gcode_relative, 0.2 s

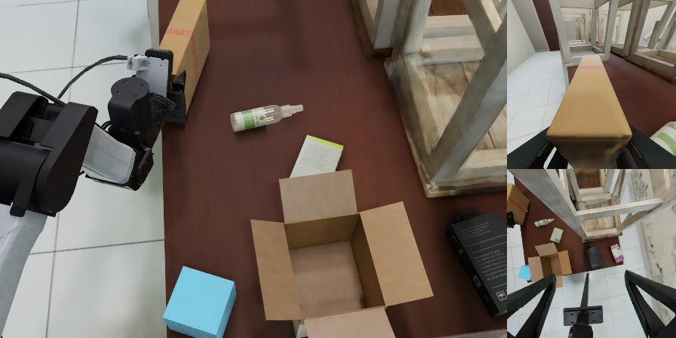R 278 -360 496, 48 0 -88, -1 -100 0, 98. L 627 171 121, 96 -18 -22, -18 -98 0, 46. Camera 0 -4 850, 51 2 -86, 1 -100 -1

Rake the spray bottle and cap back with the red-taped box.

T1 G91 G1 X0.0 Y0.0 Z0.0 A0.0 B0.0 C0.0 S98.2
T2 G91 G1 X-27.4 Y0.9 Z2.7 A0.1 B1.2 C-0.1 S0.0
